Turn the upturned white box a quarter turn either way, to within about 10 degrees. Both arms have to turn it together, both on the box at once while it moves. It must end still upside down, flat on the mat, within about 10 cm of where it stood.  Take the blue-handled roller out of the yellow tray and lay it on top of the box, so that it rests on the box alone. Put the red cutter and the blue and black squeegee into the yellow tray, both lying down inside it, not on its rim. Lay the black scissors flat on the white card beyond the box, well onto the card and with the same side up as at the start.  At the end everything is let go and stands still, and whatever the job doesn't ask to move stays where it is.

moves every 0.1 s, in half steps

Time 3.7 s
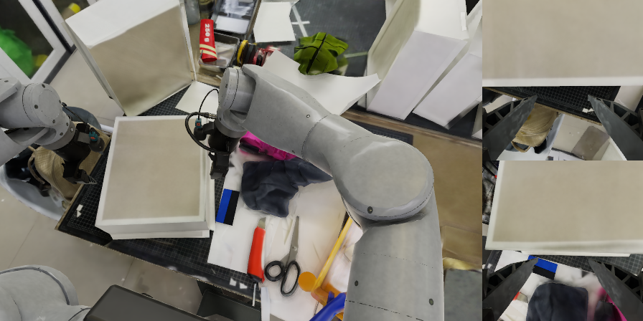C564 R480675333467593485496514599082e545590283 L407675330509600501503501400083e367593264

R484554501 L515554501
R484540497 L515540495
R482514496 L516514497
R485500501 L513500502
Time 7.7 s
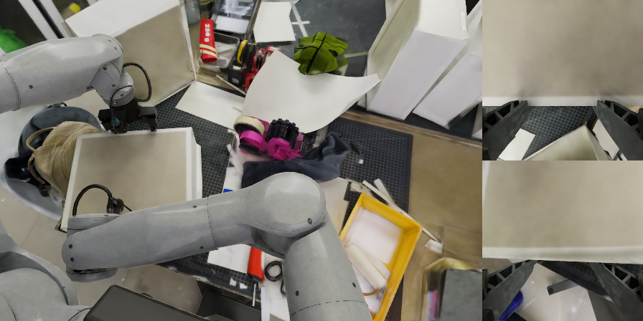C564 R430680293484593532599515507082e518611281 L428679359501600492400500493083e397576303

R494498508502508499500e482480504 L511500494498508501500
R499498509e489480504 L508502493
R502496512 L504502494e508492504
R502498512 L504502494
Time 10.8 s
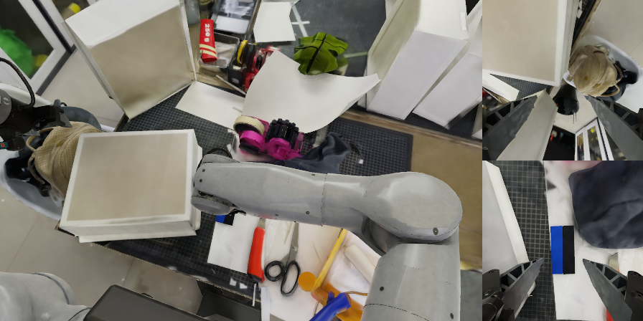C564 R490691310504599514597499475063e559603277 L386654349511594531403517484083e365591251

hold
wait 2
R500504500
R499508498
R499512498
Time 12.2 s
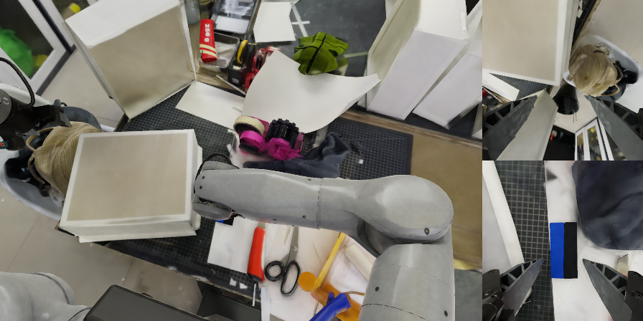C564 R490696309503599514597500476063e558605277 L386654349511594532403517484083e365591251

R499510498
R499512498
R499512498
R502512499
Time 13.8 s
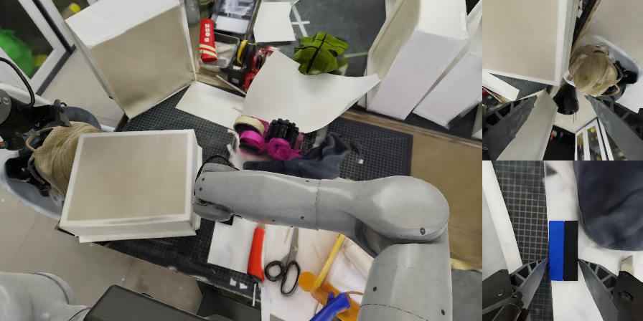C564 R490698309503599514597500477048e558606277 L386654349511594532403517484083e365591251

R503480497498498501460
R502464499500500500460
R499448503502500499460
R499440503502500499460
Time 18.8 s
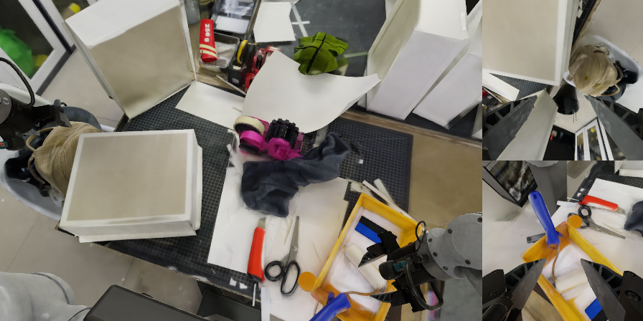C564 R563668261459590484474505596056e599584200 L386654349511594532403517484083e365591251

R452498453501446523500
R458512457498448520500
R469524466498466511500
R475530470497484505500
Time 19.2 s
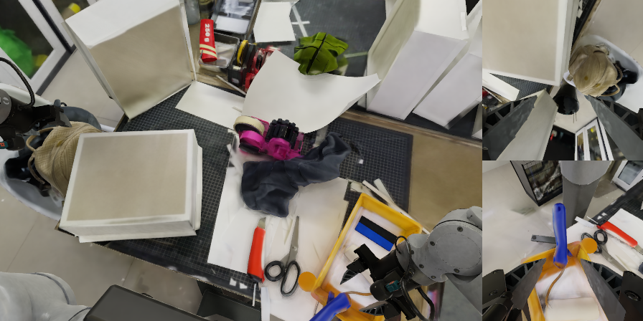C564 R556671254455585472447500585056e599579206 L386654349511594532403517484083e365591251

R484518484499494503500
R491506492e500488513
R499500498e499488511
hold
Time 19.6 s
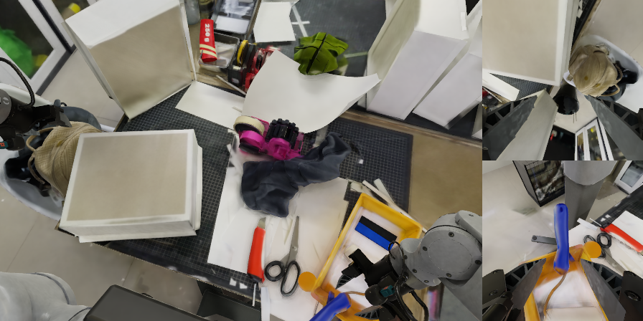C564 R554672252455584471445500584056e599578208 L386654349511594532403517484083e365591251

hold
hold
hold
R486516490498494501500
R474534479496490501500
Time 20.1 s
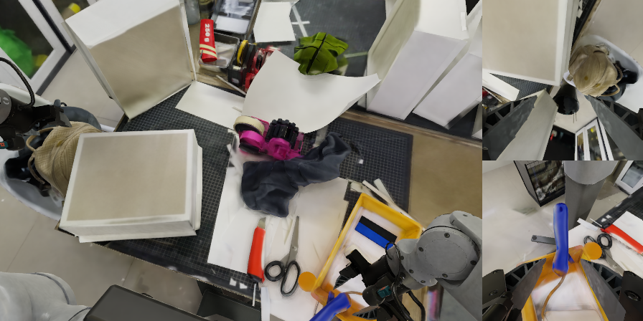C564 R553674251455584470443499582056e599577209 L386654349511594532403517484083e365591251

R472538474496492499500
R478534478
R480530484
R482530485
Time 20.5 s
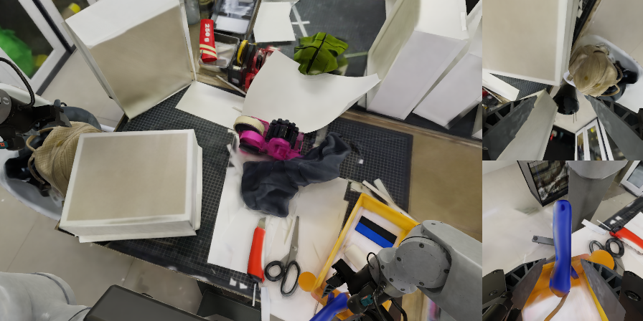C564 R548681248456584468442501581056e599578214 L386654349511594532403517484083e365591251

R490518491500500500460
R496506495500500500460
R498500501500500500460
R498500501500500500465
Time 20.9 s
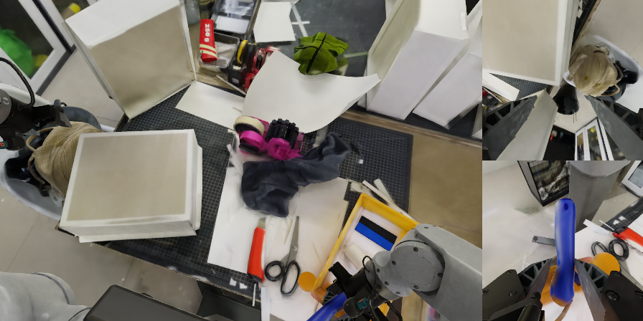C564 R547683247456584467441501581036e599578215 L386654349511594532403517484083e365591251

R500500500500500500465
R500500500500500500465
R501482502
R501462504
R501444508
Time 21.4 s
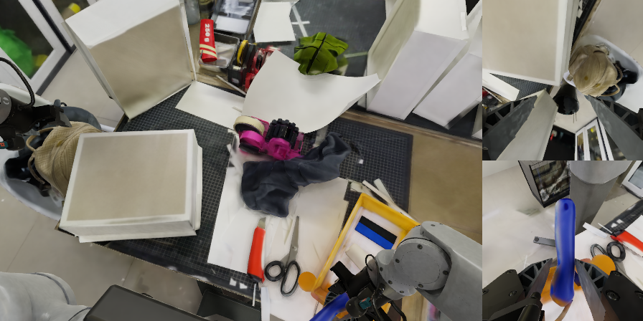C564 R548678246457584466441502581036e599578212 L386654349511594532403517484083e365591251

R501434510
R502446512
R502462512
R500482506
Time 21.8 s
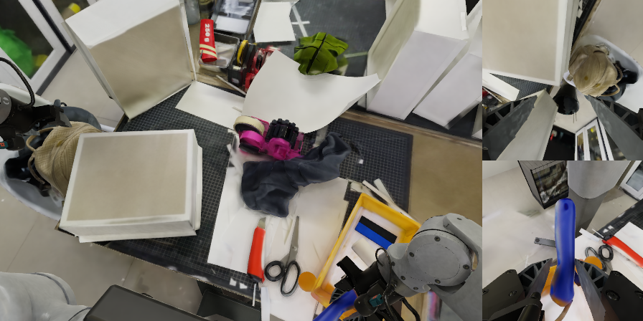C564 R548668248457584467441501581036e599578205 L386654349511594532403517484083e365591251

R499494503
hold
hold
hold
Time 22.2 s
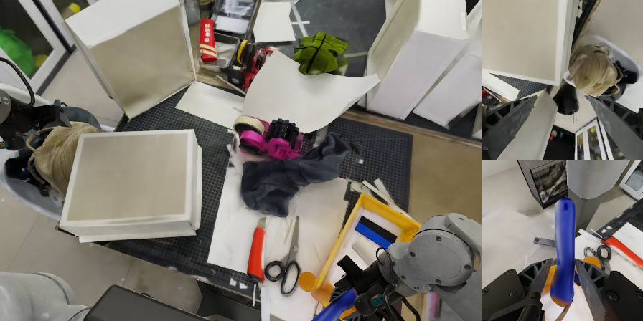C564 R548668248456584468441501581036e599577206 L386654349511594532403517484083e365591251

hold
R480498511500502500490
R457496523501506497490
R427494535501506496490
R403492543501508496490
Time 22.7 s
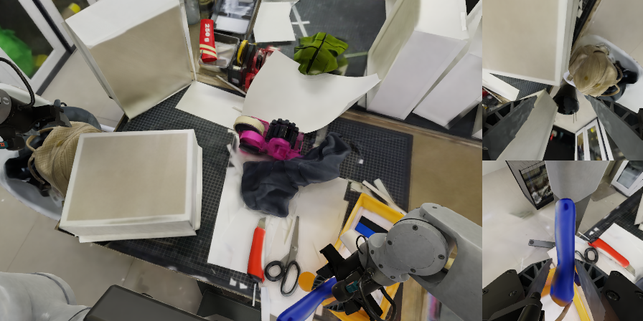C564 R536666255455585472448500585036e597571217 L386654349511594532403517484083e365591251

R391492545499506492490
R385494547499506492490
R384494550500506494490
R384494550500506494490
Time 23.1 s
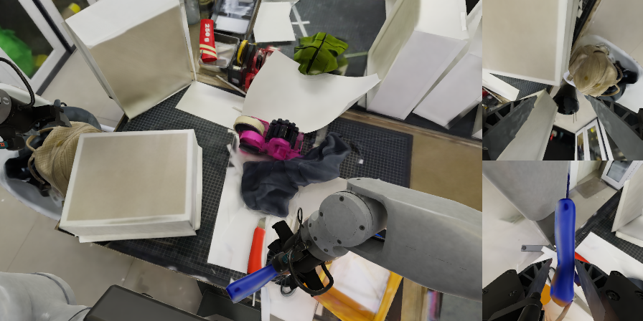C564 R512664267456587477456502590036e589564241 L386654349511594532403517484083e365591251

R383494554502508493490
R381494555502508493490e432510605
R381494555502508493490e428518598
R377492554503508495490
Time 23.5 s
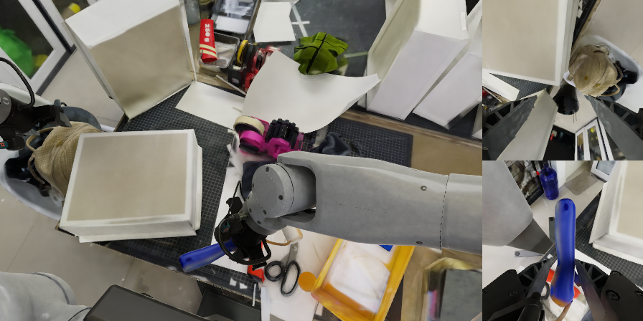C564 R489662279459589482465503594036e575565261 L386654349511594532403517484083e365591251

R377492554503508495490
R376492557503510495490
R374492558503510495490
R374490558503510495490
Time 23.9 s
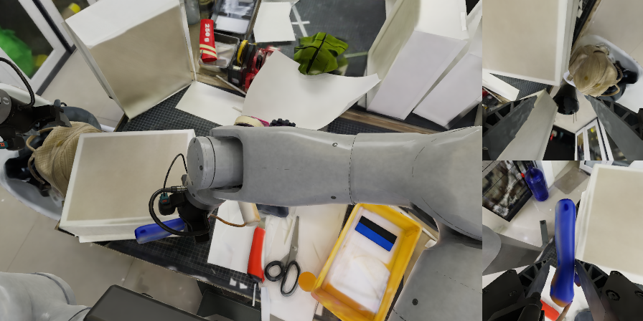C564 R465660291462591486474504597036e555568276 L386654349511594532403517484083e365591251

R374490558504510494490
R374490558505510496490
R371492554503508497490e379530528
R371494554501508496490
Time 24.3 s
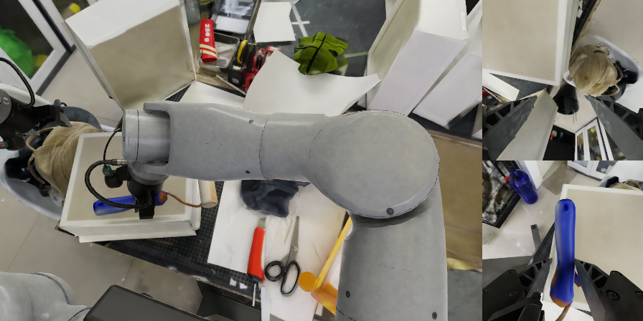C564 R441659304465593491483503598036e532572282 L386654349511594532403517484083e365591251

R379506549501512496490
R388516544503514495490
R429532522501506497490
R466542505
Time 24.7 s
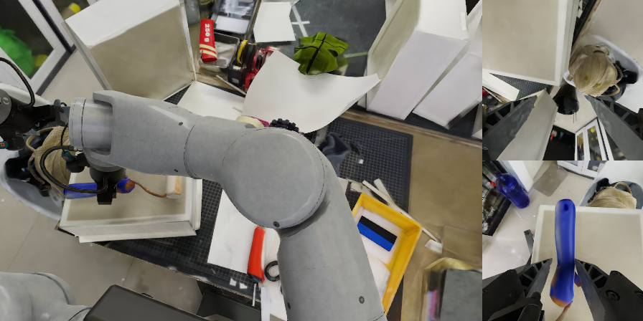C564 R423662311467594495489502599036e512579282 L386654349511594532403517484083e365591251

R490542501
R494534500
R494518496498502501520
R496506495498502501520
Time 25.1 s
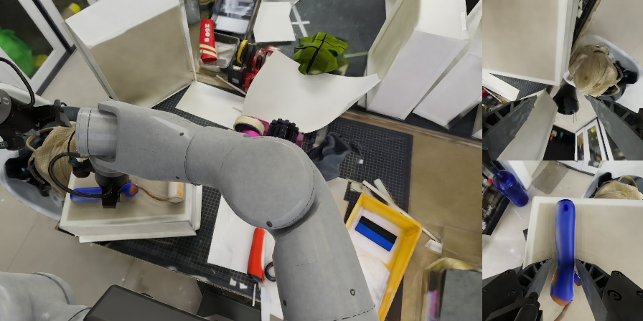C564 R423668311467594494490502599045e511585283 L386654349511594532403517484083e365591251

R496500499501500502516
hold
hold
hold
R503470501
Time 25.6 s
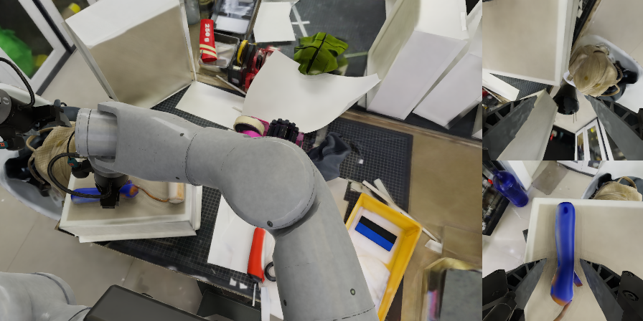C564 R423668311467594495490502599054e512584283 L386654349511594532403517484083e365591251

R510442503
R532422500499516498500
R551418493499530496500
R581442483497542497505
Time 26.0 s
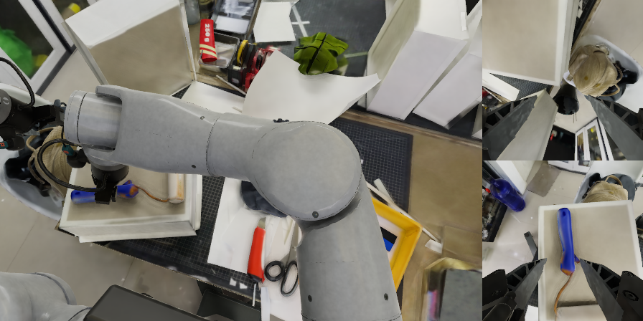C564 R430654310468595499506503600055e522577283 L386654349511594532403517484083e365591251

R606470475497552497505e614454493
R628490467496548495500
R643496466497548492500e617434467
R649498460496552493500e605410450
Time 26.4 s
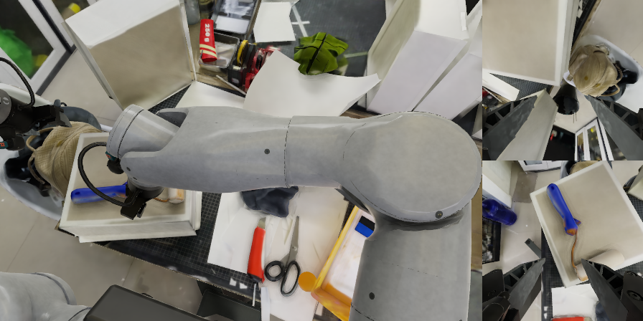C564 R452652302470595505540508591059e544569280 L386654349511594532403517484083e365591251

R647498471499556490500
R638498472499556490500
R633500470497554492500
R630504467497554492500
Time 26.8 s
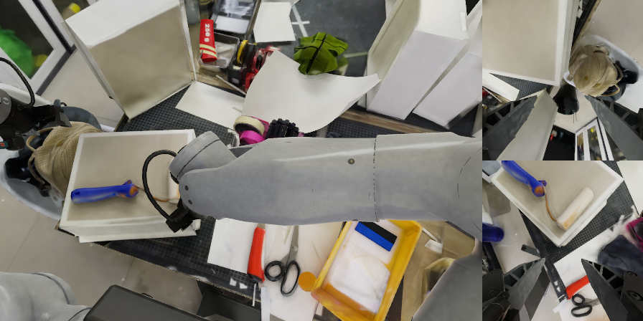C564 R479652295480597513573506568059e560556268 L386654349511594532403517484083e365591251

R629510465496556493500e567464429
R614534468496560493500
R601556474496562493500
R574588475494560494500
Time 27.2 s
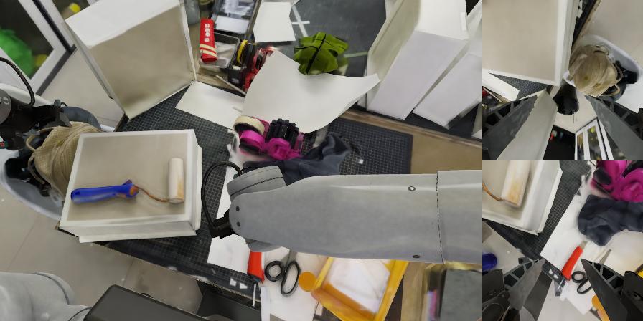C564 R501661291491598518596504529059e569555260 L386654349511594532403517484083e365591251

R552610478494560494500
R536622475489554493500e504604556
R526622478490548495500e508624550
R511598482491532499500
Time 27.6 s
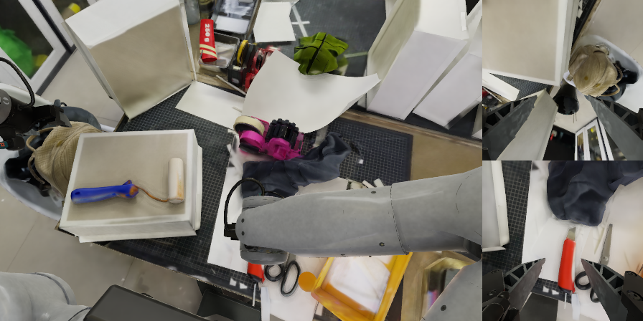C564 R508683288501599516600501491059e570571268 L386654349511594532403517484083e365591251

R507572483493516498500
R502536493497506499500e504542507
R500512494e508524499
hold
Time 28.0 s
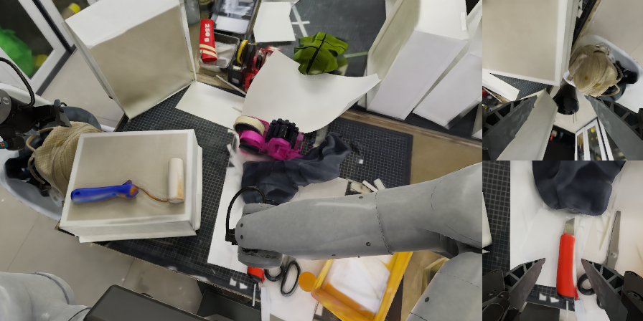C564 R509690287502599514599500487059e570579271 L386654349511594532403517484083e365591251

hold
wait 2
R506518500500500500494
R512534498500498500494
R511540494
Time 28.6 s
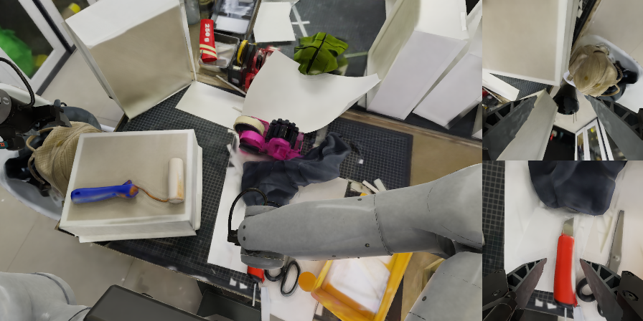C564 R510694287502599514599500487054e571581271 L386654349511594532403517484083e365591251

R505538496e506538500
R501522497500500500460e508530497
R500508494498502501460
R498500501500500500461
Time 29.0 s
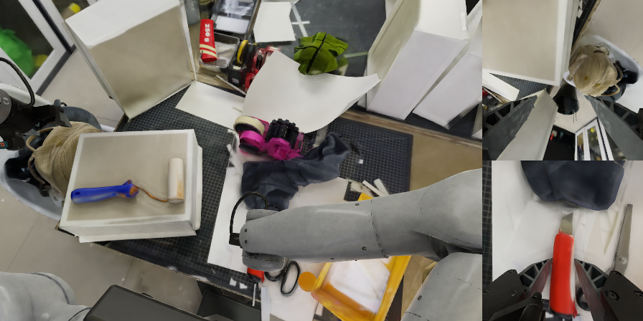C564 R511697286502599514599500487035e571586271 L386654349511594532403517484083e365591251

R498500501500500500466
R500500500500500500466
R500500500500500500466
R500482500
R500464500
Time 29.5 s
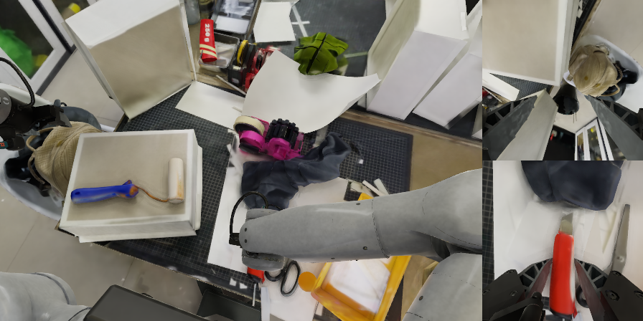C564 R511695286502599513599499487035e572584270 L386654349511594532403517484083e365591251

R499448503
R499440503
R499448504e526488476
R499462504e526502478
